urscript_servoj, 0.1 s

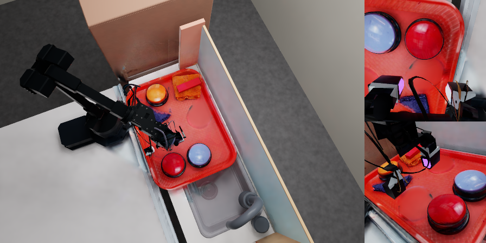R joints -46 -14 37 1 67 -144, 155 -161 111, 0 0 -100, -99 -14 0, 59. Camera 161 -304 831, 10 26 -96, 94 -35 0
servoj([-0.7962, -0.2396, 0.6474, 0.0089, 1.1628, -2.5081])
rq_move(5)

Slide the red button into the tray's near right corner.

halt
